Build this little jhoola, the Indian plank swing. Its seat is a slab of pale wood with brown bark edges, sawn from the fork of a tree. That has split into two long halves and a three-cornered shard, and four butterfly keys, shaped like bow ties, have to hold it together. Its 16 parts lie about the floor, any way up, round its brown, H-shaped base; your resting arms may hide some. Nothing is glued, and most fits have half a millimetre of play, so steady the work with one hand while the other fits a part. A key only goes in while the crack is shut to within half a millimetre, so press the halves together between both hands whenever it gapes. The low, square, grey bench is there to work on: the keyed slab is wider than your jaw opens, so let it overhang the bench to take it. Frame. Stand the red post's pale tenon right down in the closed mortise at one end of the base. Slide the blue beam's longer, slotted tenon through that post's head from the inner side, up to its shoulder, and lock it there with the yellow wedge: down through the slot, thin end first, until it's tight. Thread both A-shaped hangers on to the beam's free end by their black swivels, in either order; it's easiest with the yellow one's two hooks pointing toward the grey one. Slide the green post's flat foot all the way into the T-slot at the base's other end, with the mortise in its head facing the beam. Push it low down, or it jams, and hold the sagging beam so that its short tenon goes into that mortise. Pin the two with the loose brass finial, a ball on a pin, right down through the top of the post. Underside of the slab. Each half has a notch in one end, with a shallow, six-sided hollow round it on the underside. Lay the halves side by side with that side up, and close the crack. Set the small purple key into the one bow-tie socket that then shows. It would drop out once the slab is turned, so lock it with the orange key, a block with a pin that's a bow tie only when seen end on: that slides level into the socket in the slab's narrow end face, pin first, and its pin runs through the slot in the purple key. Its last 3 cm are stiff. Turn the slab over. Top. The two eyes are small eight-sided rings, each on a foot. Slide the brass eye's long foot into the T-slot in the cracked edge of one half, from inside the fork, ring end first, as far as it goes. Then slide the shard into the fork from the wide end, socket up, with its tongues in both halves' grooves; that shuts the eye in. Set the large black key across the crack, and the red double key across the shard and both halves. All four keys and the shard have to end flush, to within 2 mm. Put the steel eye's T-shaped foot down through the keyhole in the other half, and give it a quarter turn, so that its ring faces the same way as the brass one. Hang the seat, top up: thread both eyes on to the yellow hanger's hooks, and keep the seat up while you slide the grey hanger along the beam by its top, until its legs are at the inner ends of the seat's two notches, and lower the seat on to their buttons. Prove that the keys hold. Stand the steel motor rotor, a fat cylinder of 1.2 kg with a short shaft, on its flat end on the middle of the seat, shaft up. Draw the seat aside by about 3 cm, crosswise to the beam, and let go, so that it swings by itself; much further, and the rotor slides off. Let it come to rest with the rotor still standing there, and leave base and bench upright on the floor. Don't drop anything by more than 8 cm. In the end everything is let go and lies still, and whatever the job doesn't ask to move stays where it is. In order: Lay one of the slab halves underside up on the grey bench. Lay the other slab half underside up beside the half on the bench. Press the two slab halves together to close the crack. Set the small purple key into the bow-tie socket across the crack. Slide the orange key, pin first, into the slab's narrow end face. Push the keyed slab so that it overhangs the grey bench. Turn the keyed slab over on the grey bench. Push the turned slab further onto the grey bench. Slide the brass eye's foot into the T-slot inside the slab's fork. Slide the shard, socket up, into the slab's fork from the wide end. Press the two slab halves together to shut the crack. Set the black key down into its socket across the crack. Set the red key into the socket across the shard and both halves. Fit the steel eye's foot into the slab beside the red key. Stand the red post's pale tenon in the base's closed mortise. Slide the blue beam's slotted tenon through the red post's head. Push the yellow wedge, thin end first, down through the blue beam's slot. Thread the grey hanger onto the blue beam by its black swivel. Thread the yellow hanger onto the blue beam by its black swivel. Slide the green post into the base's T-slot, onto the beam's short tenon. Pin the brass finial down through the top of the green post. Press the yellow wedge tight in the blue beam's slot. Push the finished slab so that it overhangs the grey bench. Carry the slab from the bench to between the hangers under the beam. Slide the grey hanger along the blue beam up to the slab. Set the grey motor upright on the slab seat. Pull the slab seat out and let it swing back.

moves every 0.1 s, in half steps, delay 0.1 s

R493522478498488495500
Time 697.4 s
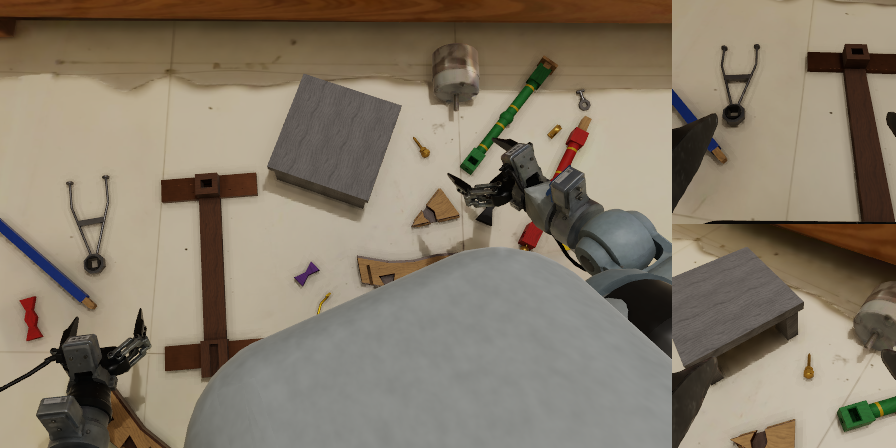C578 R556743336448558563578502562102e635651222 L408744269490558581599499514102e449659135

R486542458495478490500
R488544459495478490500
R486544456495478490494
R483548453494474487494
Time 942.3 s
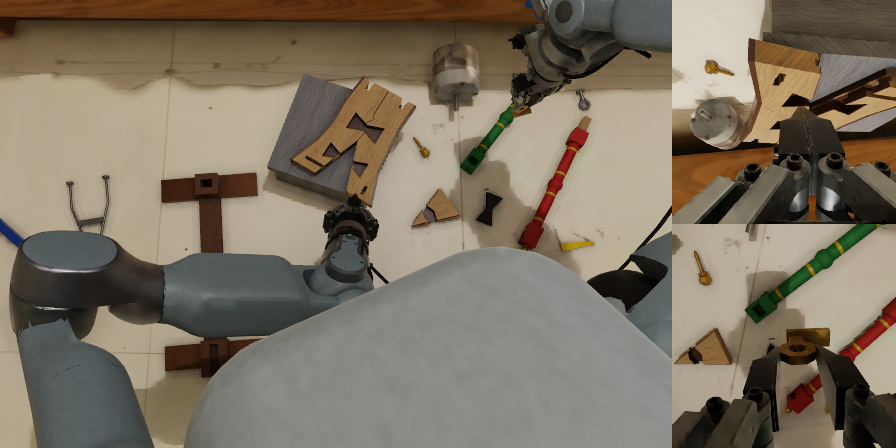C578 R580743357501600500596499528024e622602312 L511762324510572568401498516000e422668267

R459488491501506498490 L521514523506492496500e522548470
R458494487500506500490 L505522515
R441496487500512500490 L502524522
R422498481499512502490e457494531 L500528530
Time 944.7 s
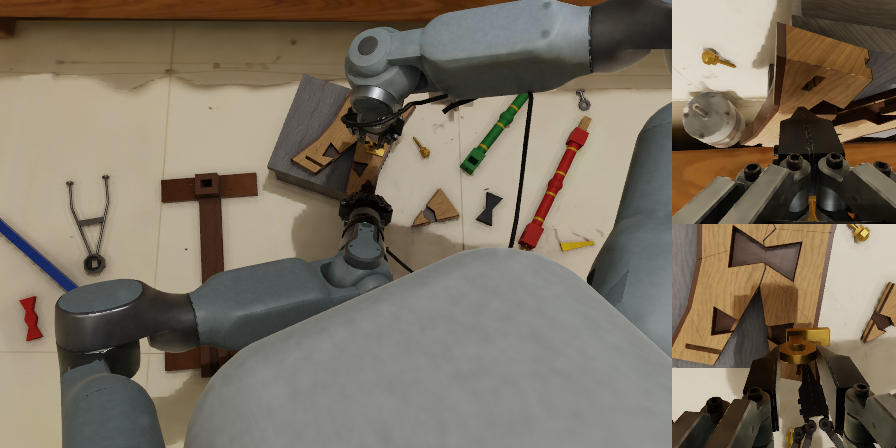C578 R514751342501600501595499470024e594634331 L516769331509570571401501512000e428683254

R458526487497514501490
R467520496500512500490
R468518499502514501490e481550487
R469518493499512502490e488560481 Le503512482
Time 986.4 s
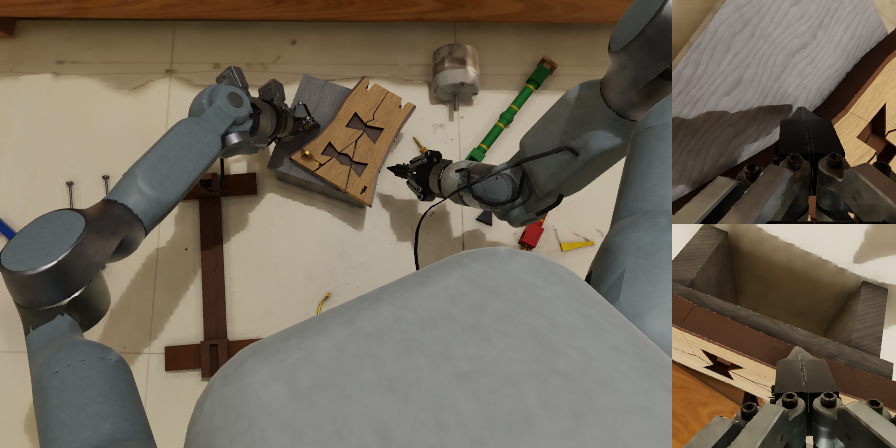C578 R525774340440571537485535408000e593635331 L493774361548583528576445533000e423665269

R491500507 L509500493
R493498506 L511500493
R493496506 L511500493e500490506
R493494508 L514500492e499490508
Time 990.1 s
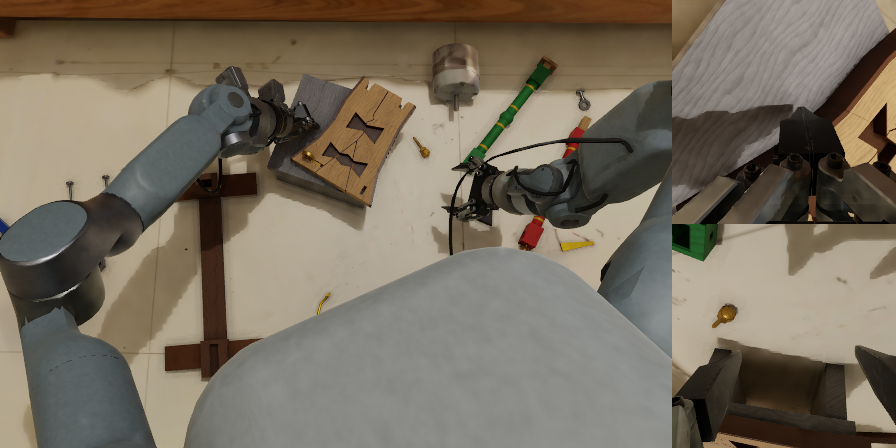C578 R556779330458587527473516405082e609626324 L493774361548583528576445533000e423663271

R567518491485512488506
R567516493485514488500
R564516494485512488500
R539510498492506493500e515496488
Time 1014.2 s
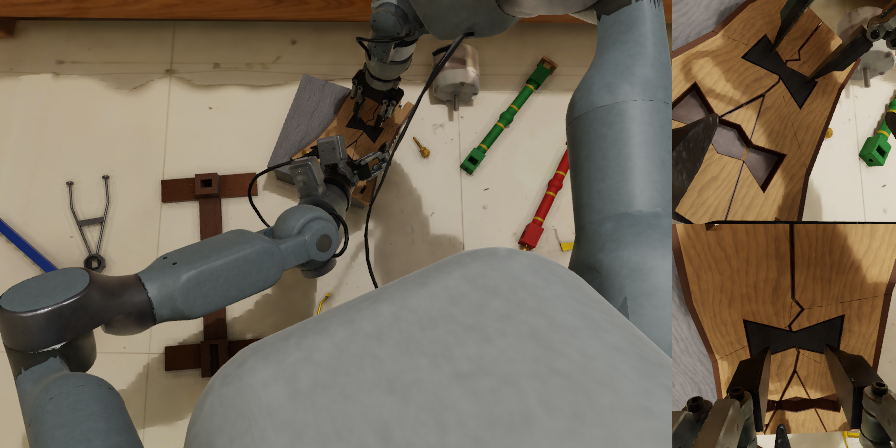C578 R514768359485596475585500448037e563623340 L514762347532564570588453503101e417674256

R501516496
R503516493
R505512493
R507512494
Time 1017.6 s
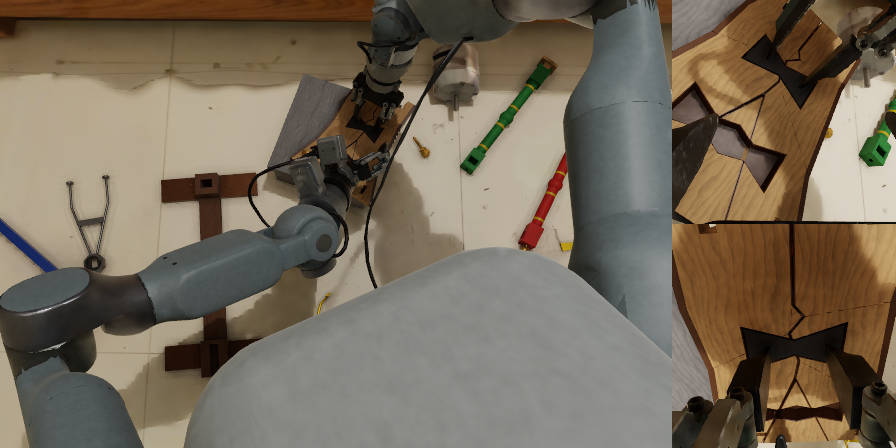C578 R514771359485596475585500448036e562624339 L514762347532564570588453503101e417674256

R508512490
R507500494
R503488497
R500478500
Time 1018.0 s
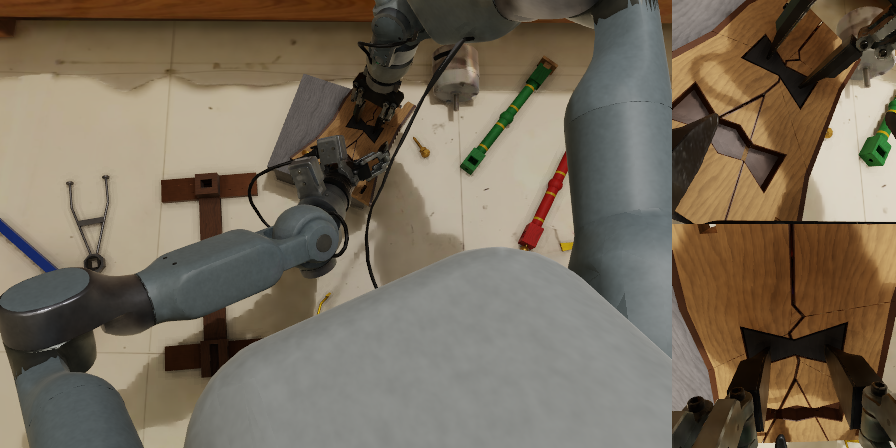C578 R515770359485596475585500448036e563624339 L514762347532564570588453503101e417674256

R497470507
R497478509
R499490504
hold
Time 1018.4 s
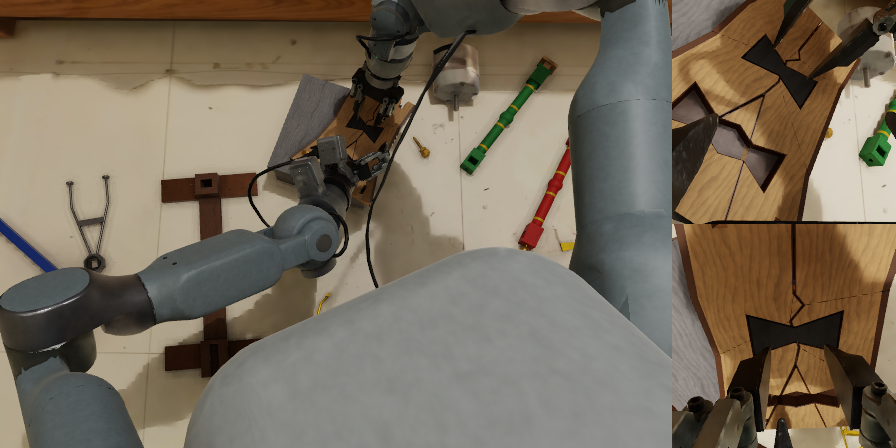C578 R514767359485596475586500448036e563621340 L514762347532564570588453503101e417674256

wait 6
R500506500
R498512499499498502500
R498510499
R499506497
hold
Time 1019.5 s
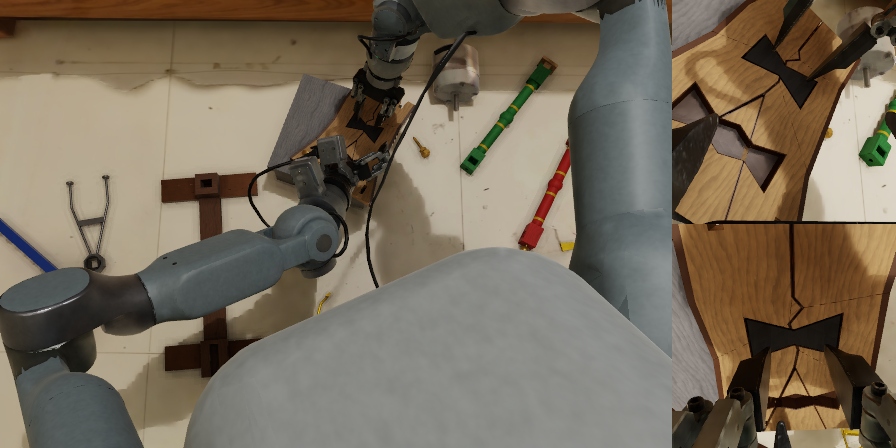C578 R515767359485595475585500448036e563622340 L514762347532564570588453503101e417674256

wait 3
R498510499
R500518500
R503518497
R506514496
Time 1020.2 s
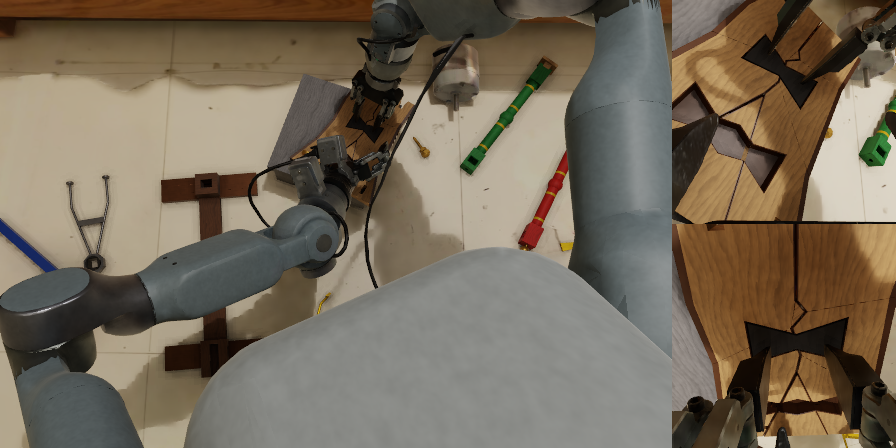C578 R514769359485595475586500448036e562623339 L514762347532564570588453503101e417674256

R507510494
R507510492
R510512491
R511516489
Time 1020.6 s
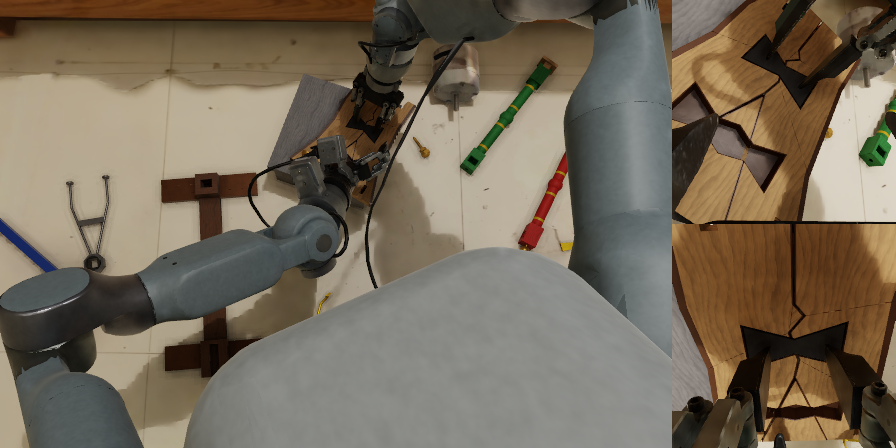C578 R514770359484595475586501449036e563624339 L514762347532564570588453503101e417674256

R511516489
R511514489
R507502492
R503488497
R500476500
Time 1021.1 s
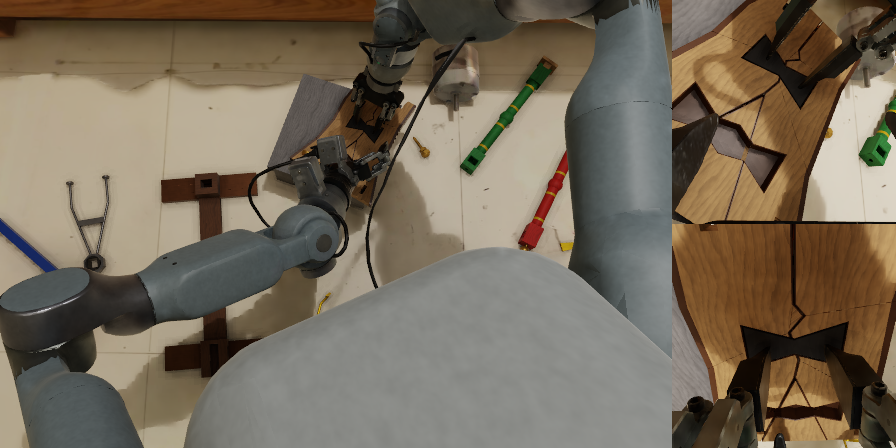C578 R514770358484595475586501449036e563624339 L514762347532564570588453503101e417674256

R497468507
R498478510
R500492504
hold
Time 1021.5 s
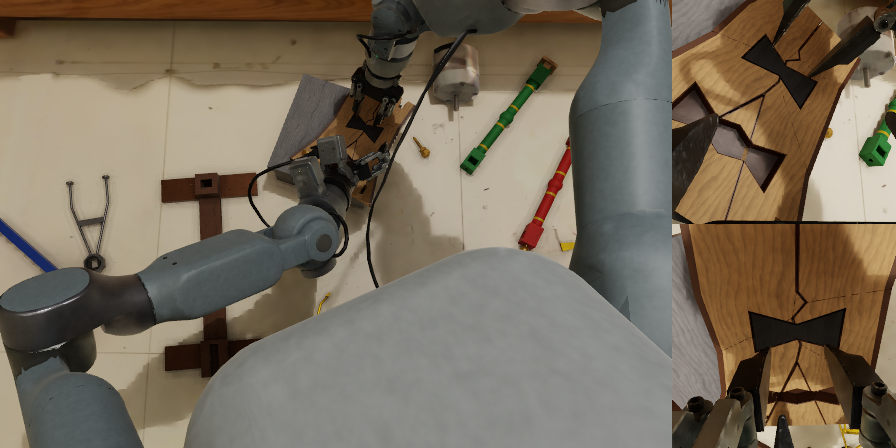C578 R514766359484596475586501449036e563621340 L514762347532564570588453503101e417674256

hold
L473496488496490500500
L445492475493478502500
L440488471491476501500
L450486468491476501500
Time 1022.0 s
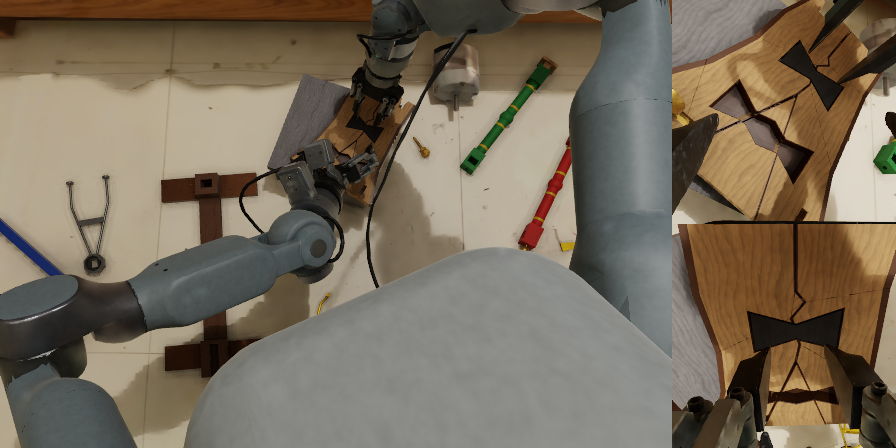C578 R514766359485595475586500449036e563621340 L505761344524567571588454513101e414674253

L443482470491474501500e479510460
L448484468492476499500e480510456
L445486469492476499500
L443486470492476499500
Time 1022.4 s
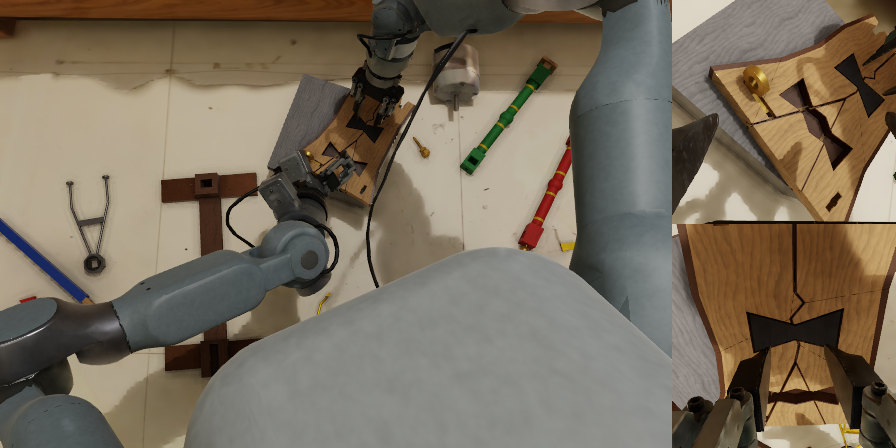C578 R514766359485595475586500449036e563621340 L493759338510571569584457532101e410675246

L443486470492476499500
L441488469492478499500
L442488468492478499500e482504461
L437488468493478502500e484506456
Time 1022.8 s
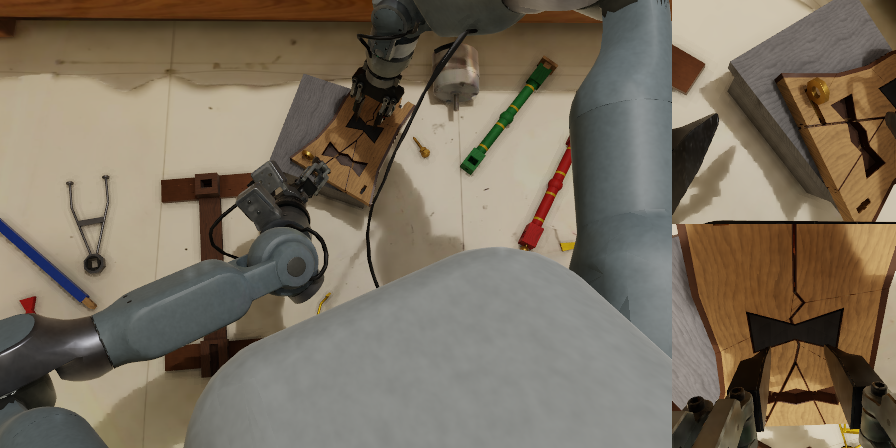C578 R514766359485595475586500449036e563621340 L480757332498576565578460549101e406674241

L463492478496486500500
L462494482496488499500
L445494475494484500500
L433496469493482502500
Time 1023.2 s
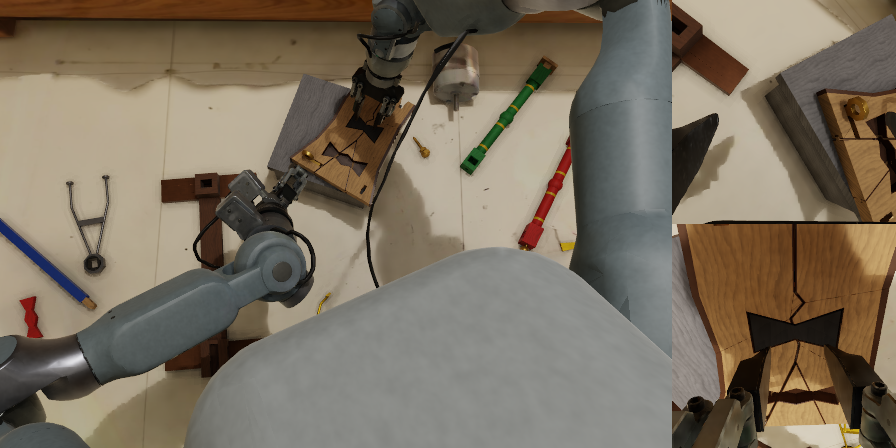C578 R514766359485595475586500449036e563621340 L470756327490578562572463559101e403674235

L461494479497488501500e492504465
L461498479498490499500e492506459
L449500470494488498500
L431500468494486500500
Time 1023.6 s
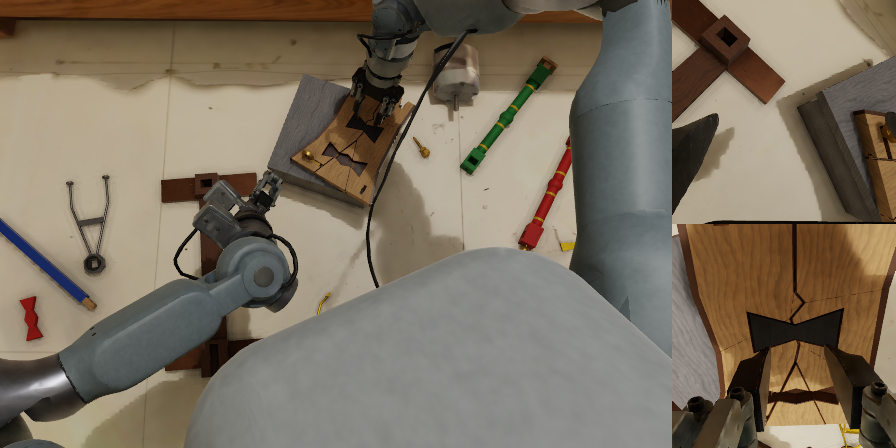C578 R514766359485595475586500449036e563621340 L459755321484580558566465567101e400673228

L458496482497490501500
L458498480497490501500e492498465
L448500472496490499500e489496455
L432502466496486500500
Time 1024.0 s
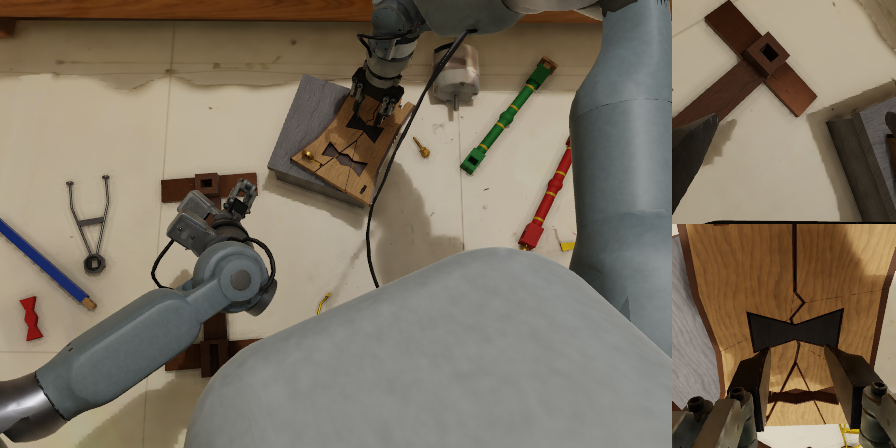C578 R514766359485595475586500449036e563621340 L448755317479582554561468573101e396670221

L456500479497490501500
L460498481498492499500
L446498473496488499500
L429500467495486502500e489486455
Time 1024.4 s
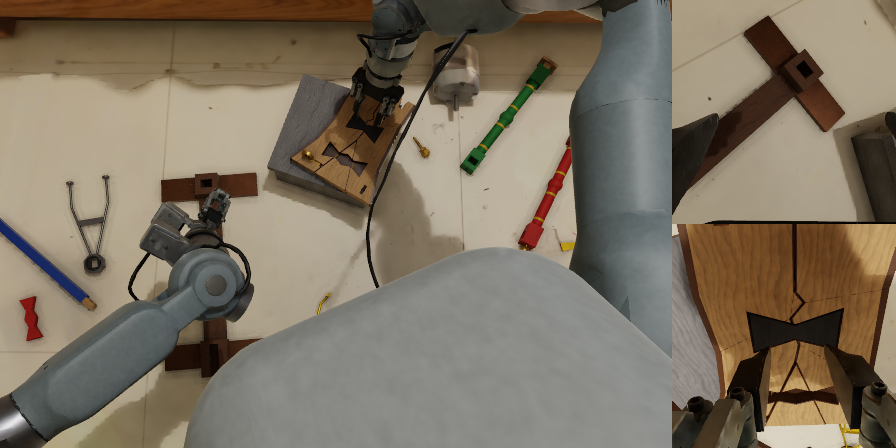C578 R514766359485595475586500449036e563621340 L437755311475583550555470578101e393667215

L458498480497492501500e497498467
L459500478496490500500
L448500474496488500500
L430500470496486500500
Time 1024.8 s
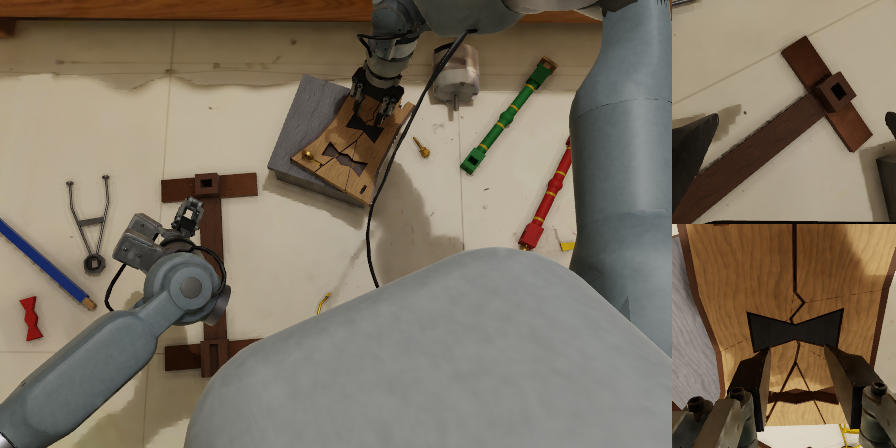C578 R514766359485595475586500449036e563621340 L427755306471584545549473583101e391665208

L455500479498490499500
L456498481497490501500e498492471
L446500473496488500500e497488467
L432500466496486500500
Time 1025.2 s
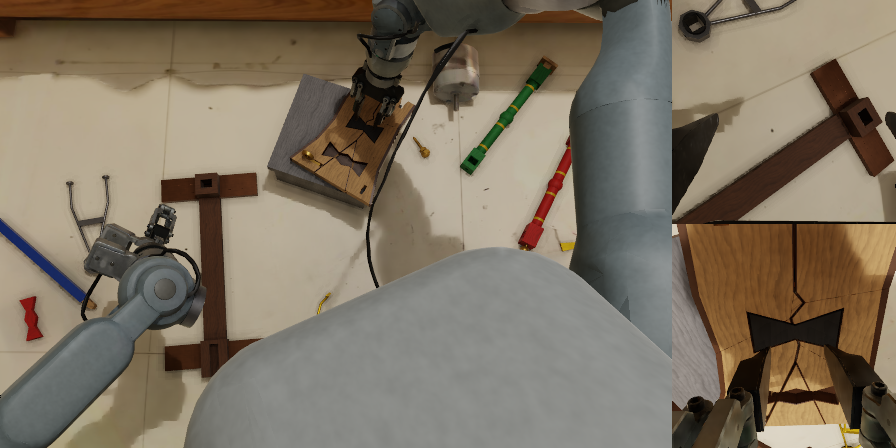C578 R514766359485595475586500449036e563621340 L416755301467585541542475587101e389661203

L453500478497492501500
L455504479497490501500
L446508473496486500500
L426510468495484502500
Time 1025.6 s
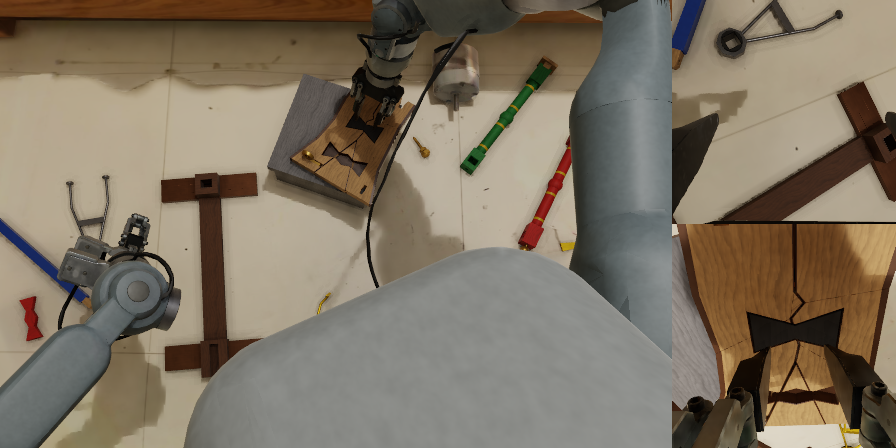C578 R514766359485595475586500449036e563621340 L406755296464586536535477591101e388657198

L451506482497490501500
L455512479495488502500e505504487
L448522474493484502500e507510488
L435528469493480502500
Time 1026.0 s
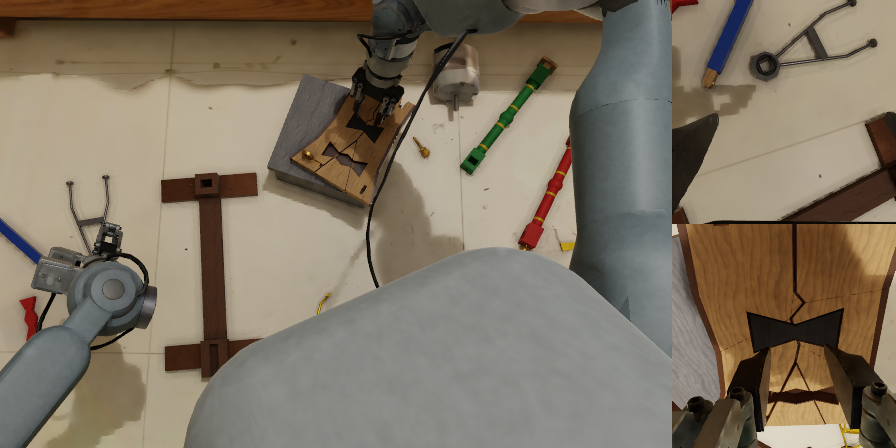C578 R514766359485595475586500449036e563621340 L395758291460587529527481594101e387655196

L455518479496486500500
L458524480496486500500
L451534477493482502500
L440542471493478502500
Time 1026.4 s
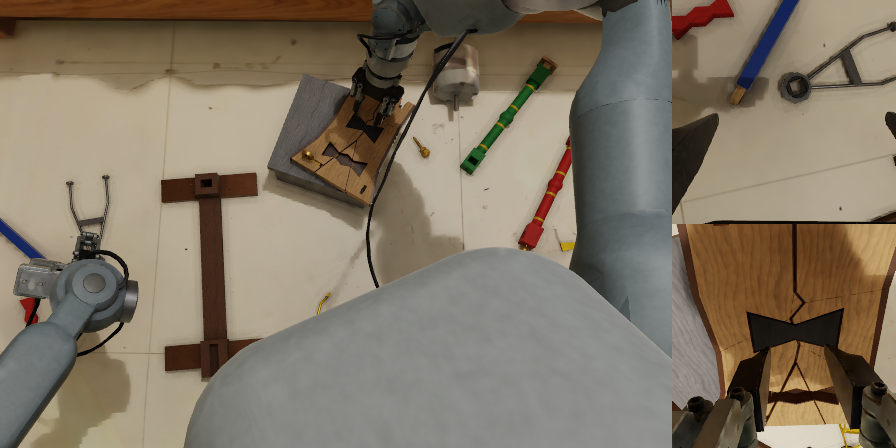C578 R514766359485595475586500449036e563621340 L385762286456588521516485597101e388657195

L460528481496486500500
L459530483495486502500e512524502
L456540479493480502500e519534507
L447548472491476501500
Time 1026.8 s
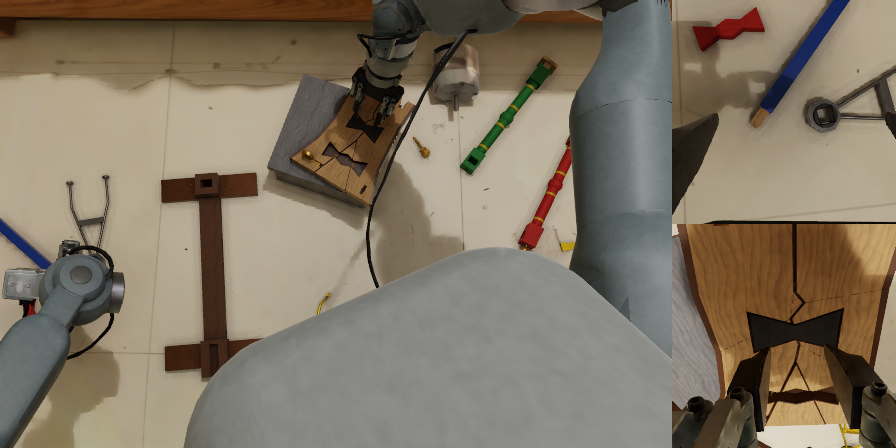C578 R514766359485595475586500449036e563621340 L376769282454588512505489599101e389660196

L459530478495484502500
L458530480495484502500
L455540479494482500500
L447544476493480502500
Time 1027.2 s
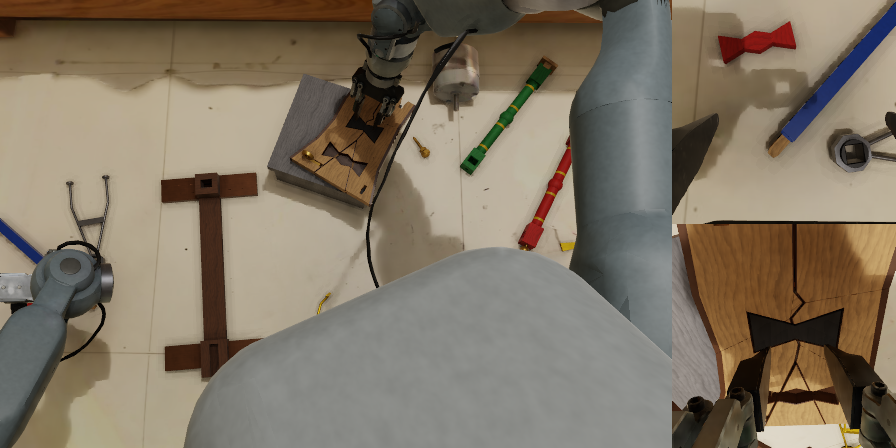C578 R514766359485595475586500449036e563621340 L367777277452588502492493599101e392665199

L458528482495484502500
L469524486496486500500
L470522489496488500500e517524513
L473522488497488501500e517522511
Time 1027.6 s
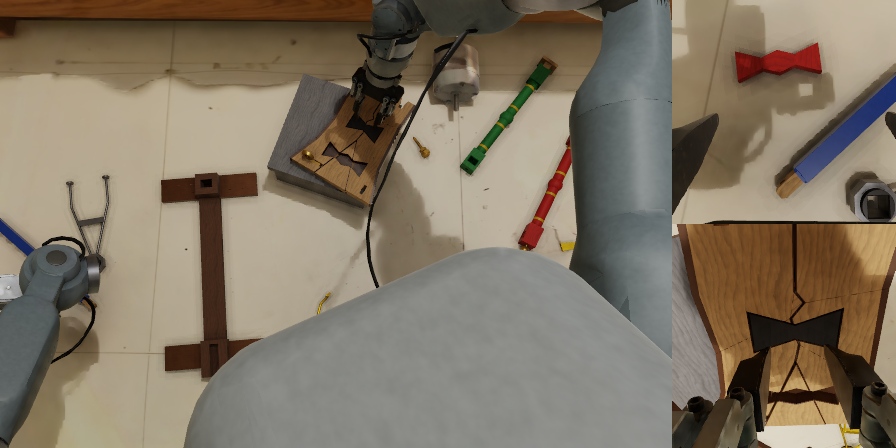C578 R514766359485595475586500449036e563621340 L360783274452587494482497598101e394668202

L479520488497490501500
L483516489497492501500
L485512494498494499500
L487510495
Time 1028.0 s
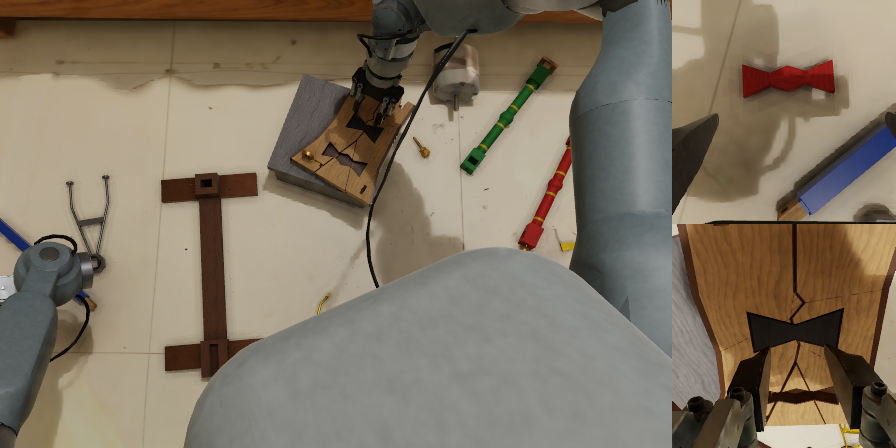C578 R514766359485595475586500449036e563621340 L355786272452587489476499597101e396672204

L489510496497496501500
L491510497497494501500
L492510499
L491506497
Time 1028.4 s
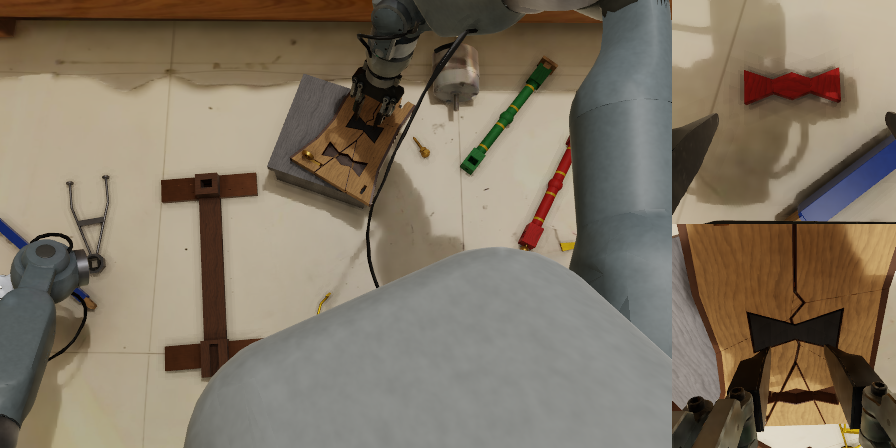C578 R514766359485595475586500449036e563621340 L353788271452587486473500596101e397673206

L496502499
hold
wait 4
L494522498501498498500
L488538493
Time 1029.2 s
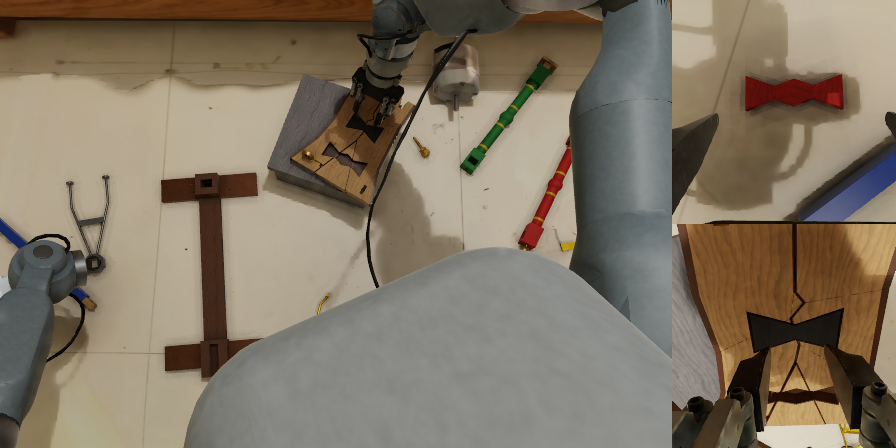C578 R514766359485595475586500449036e563621340 L352789271452587486473500596101e397673207

L484532486
L483526487
L486524491
L490522492
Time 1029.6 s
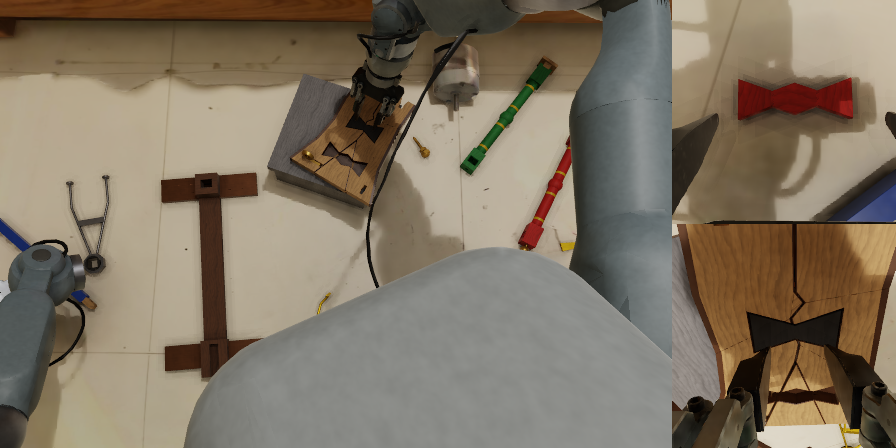C578 R514766359485595475586500449036e563621340 L350795269453587486472500596101e399675209

L489514494
L491512497
L493512497
L493512495
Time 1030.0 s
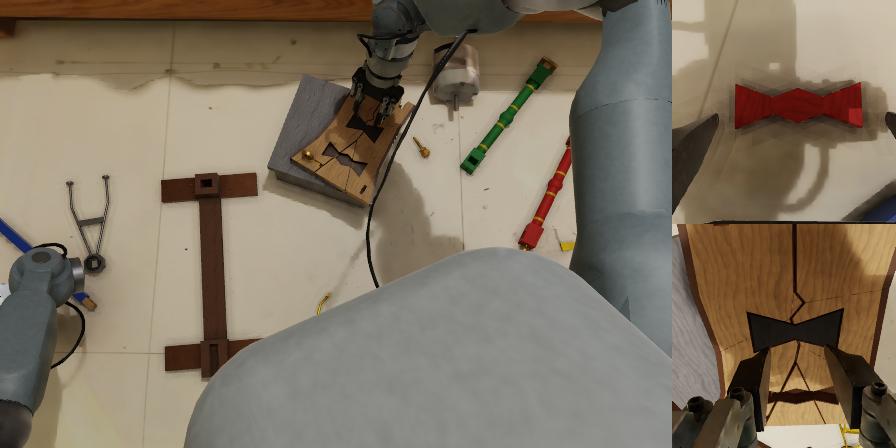C578 R514766359485595475586500449036e563621340 L348798269453587486472500596101e401677210

L491512495
L491514497
L494508498500498500492
L496502499500498500492
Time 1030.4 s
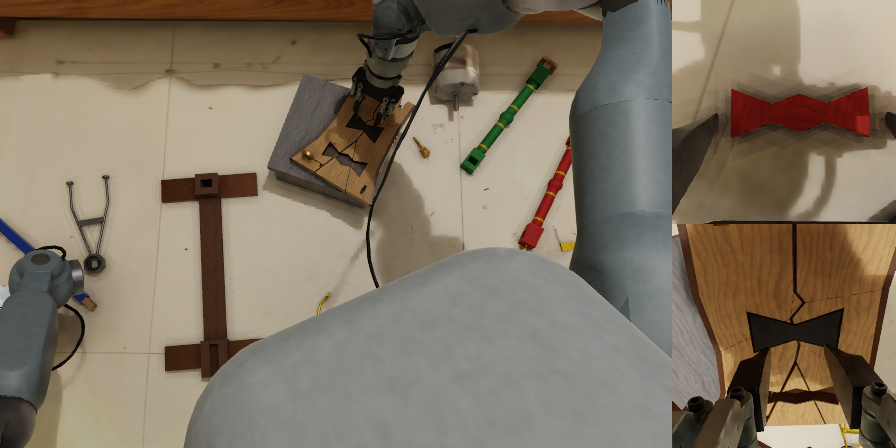C578 R514766359485595475586500449036e563621340 L347801268453587486472500596100e402678211

L496500499500500500494
hold
hold
hold
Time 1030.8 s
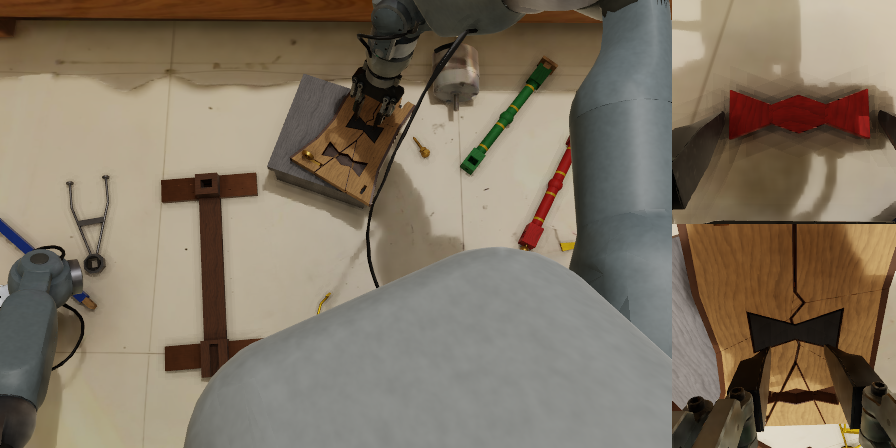C578 R514766359485595475586500449036e563621340 L347801268453587486472500596094e402678212

hold
L500500500499500502460
L500500500499500502460
L502500501500500500460
L502500501500500500460
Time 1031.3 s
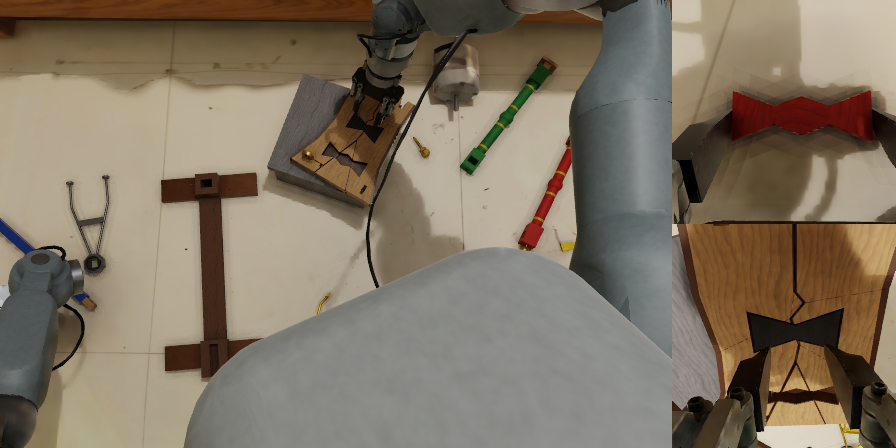C578 R514766359485595475586500449036e563621340 L347801268452587486471500596084e402678212

L500500500500500500460
L500500500500500500460
hold
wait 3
R502498501497500501522 L502470501
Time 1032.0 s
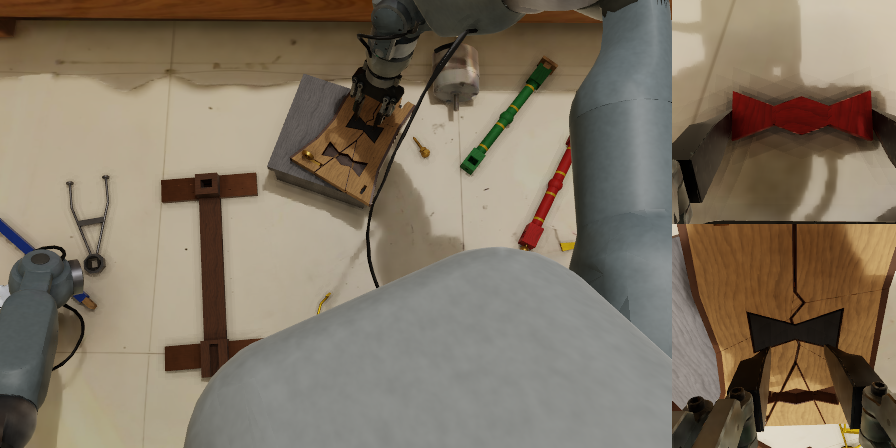C578 R514766359485595475586500449036e563621340 L347801268452587486471500596084e401678211

R501496503494500504522 L502440501
R500496504497502503516 L500448506
R503498503495502502526 L526462516504512500490
R500498500494500504523 L554466522503522499490
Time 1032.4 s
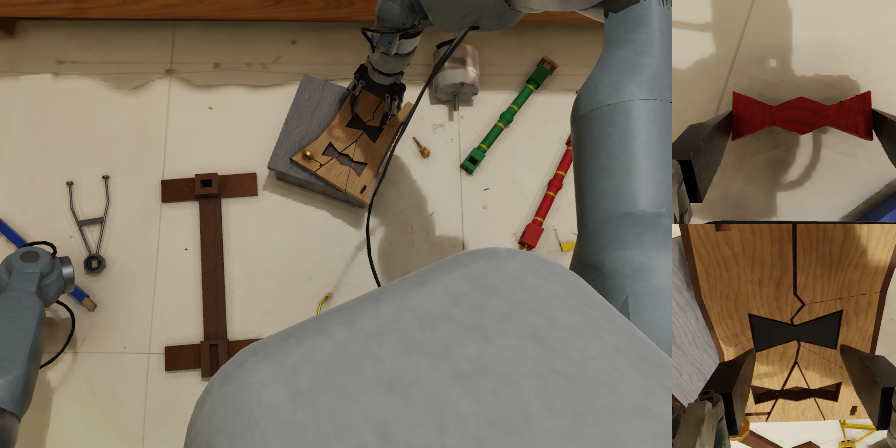C578 R514765360483595472586500448060e564622340 L347792268452587486472500596084e398674207

R503498503494500504516 L556466521503522499490
R502498501495500502526 L563474526505524498490
R501498503495500502523e516522497 L566478524504526500490
R499498502494500504516e520524497 L572480525503528499490e502498471
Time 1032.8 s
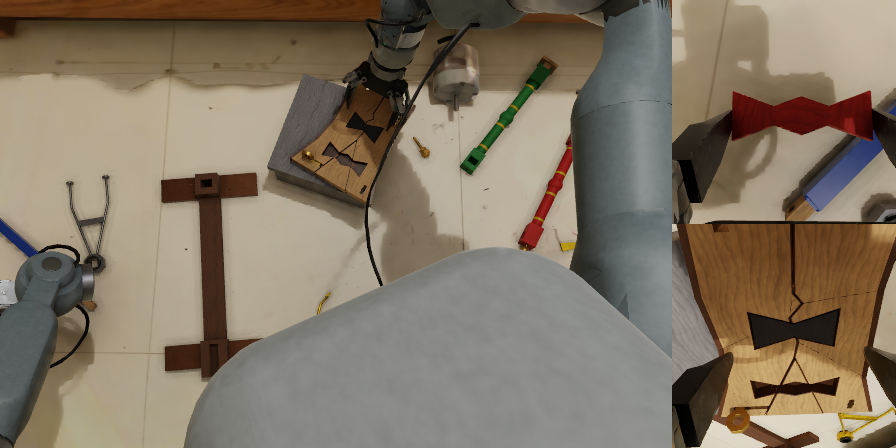C578 R515765360481593469586500448090e565623339 L358786273451587496488498599084e395670201

R499500502497500503505 L549490516503516497490e505504481
L546490515503514497490
L552482520503522499490
L571480527503528499490
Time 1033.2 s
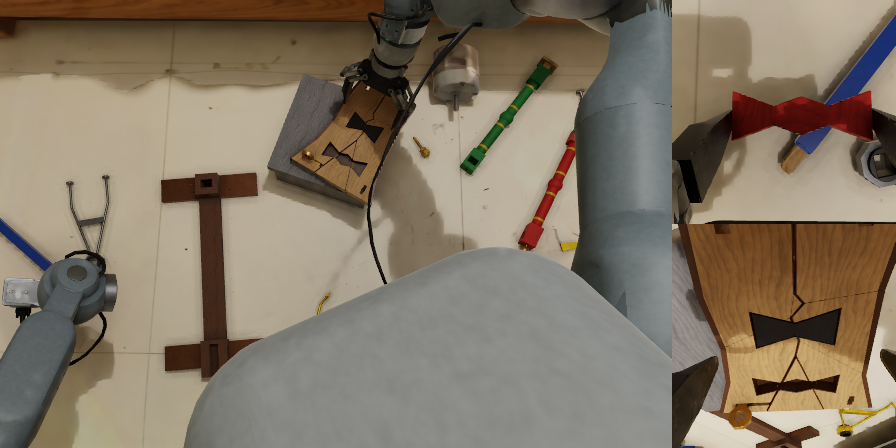C578 R515764360480592467585500448101e567626339 L368783277452587504502496600084e395669197

Re511510498 L548488516503516499490
Re511512498 L546488515503516499490
L553482518504522500490
L572482525503528497490
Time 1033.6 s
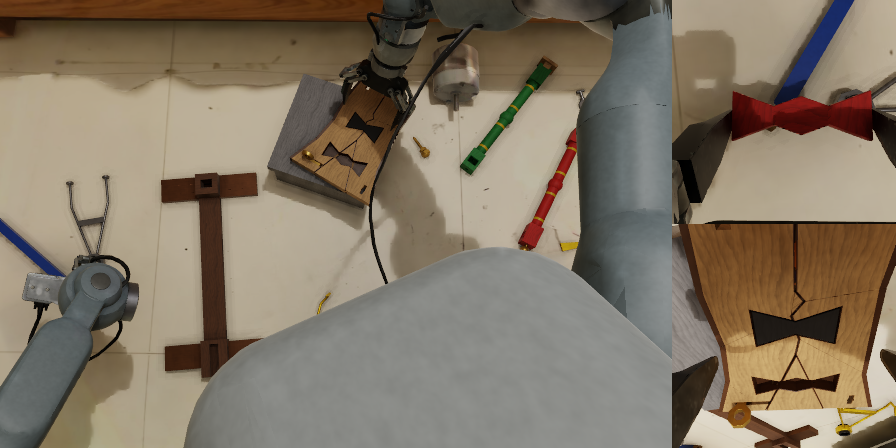C578 R515764360480592467586500448101e569627339 L378780281453587513516494599084e395668196

L546490513501518498490e506504489
L544488514503516499490e507506488
L555484518504520500490
L571480527505526498490
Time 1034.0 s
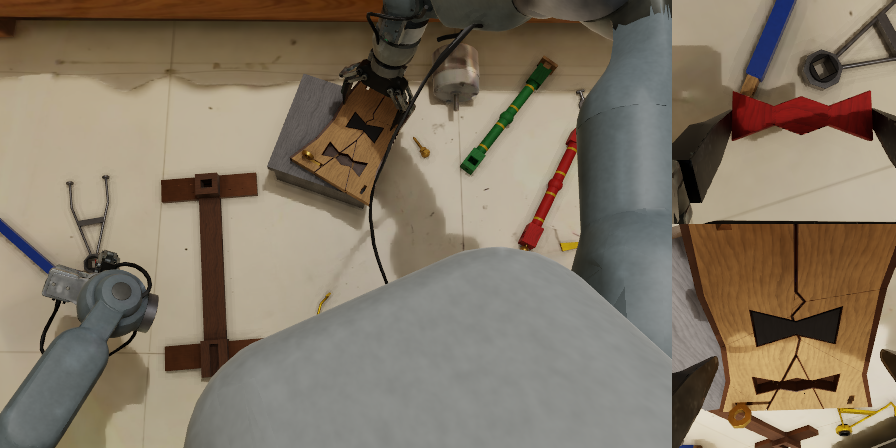C578 R514764360480592467586500448101e569627339 L389777284456587521530492595084e395668194

L544488514503516499490
L542488513503516499490
L554484520502522501490
Re509508499 L572480525503528499490
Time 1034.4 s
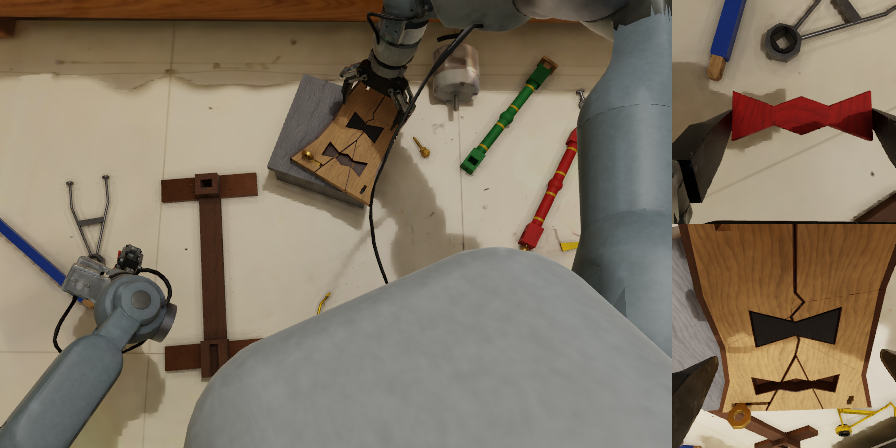C578 R515764360480592467586500448101e569627339 L399774288460587529543490590084e395668193

Re509508499 L547486517503516497490
L543486516503516499490e507506494
L552482521504522500490e507508494
L574480525503526497490
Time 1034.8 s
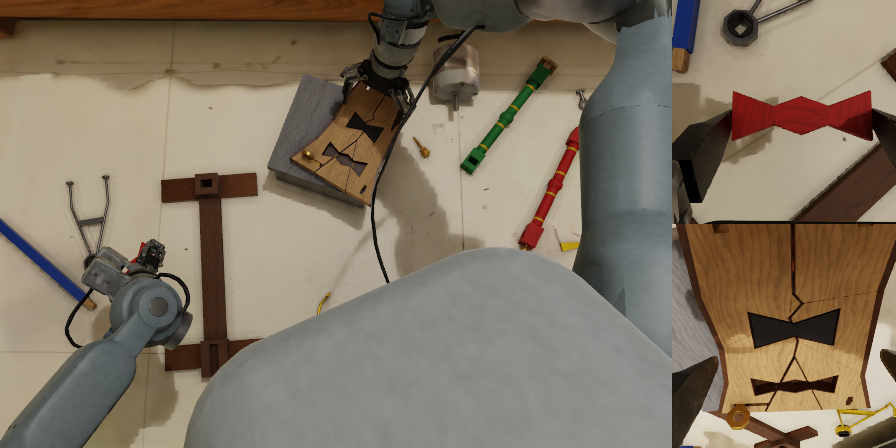C578 R515764360480592467586500448101e570628339 L409771292465587536556489582084e395668193

L546488515503516499490
L545488517503516499490
L554484520503522499490
L572480529505526498490
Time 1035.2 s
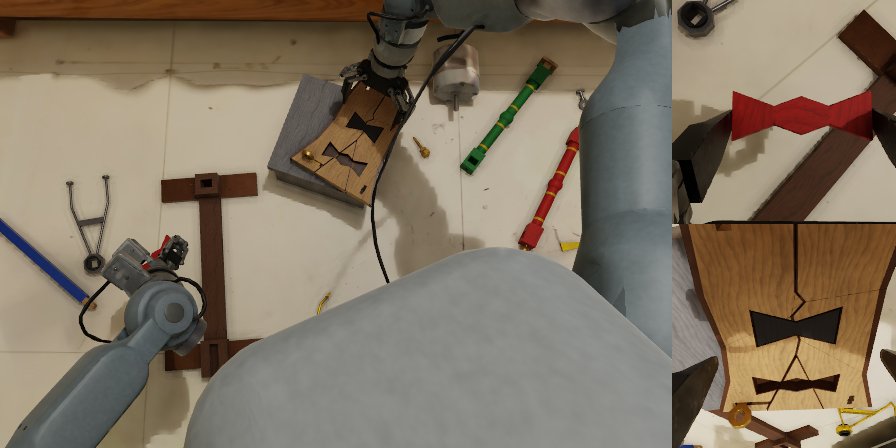C578 R515764360480592467586500448101e570628339 L420768296471586542567487573084e396669194

L544486519503516499490
L544490519502516501490
L554488527502522501490e512518509
L574488532503528499490e517522513
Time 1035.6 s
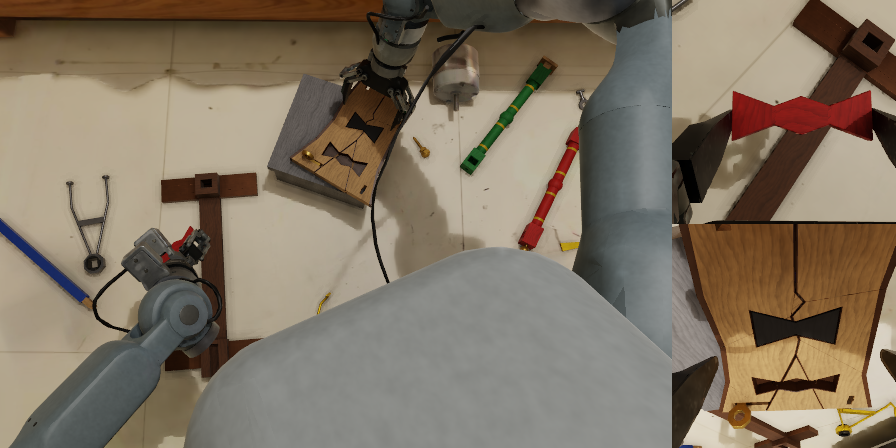C578 R515764360480592467586500448101e570628339 L430766300478586547577486562084e396670196

L542492518503516499490
L541496517502514501490
L553494528501522503490
L570494535499528502490
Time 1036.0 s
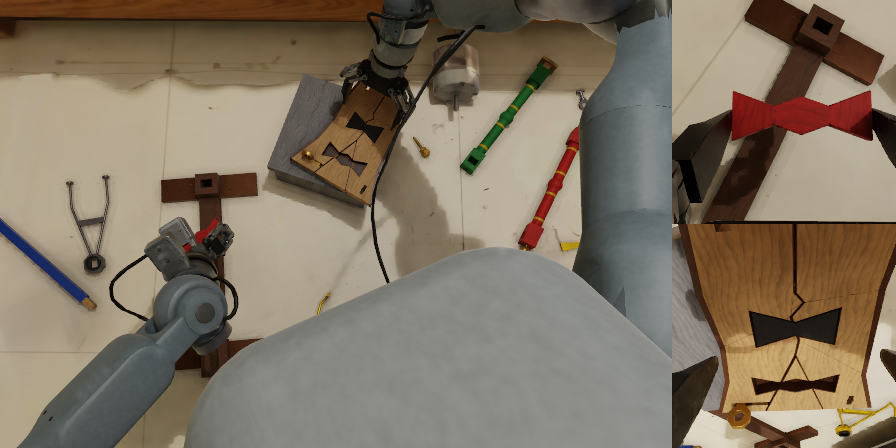C578 R515764360480592467586500448101e570628339 L441764305484585550585486550084e399674199

L538496523499516502490
L538498523501514503490
L551500530500522504490
L568498536501526503490
